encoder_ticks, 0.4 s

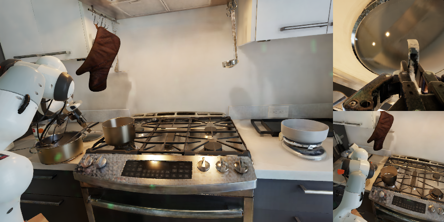R joints 28 42 34 -82 -56 114 98, 529 536 48, 41 -17 -89, 33 94 -3, 14. Camera 4 -569 429, 75 61 -26, 62 -78 -8
2364,2526,2436,1118,1415,3343,3162,14

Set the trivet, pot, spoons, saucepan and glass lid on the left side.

2341,2487,2465,1115,1427,3332,3128,0
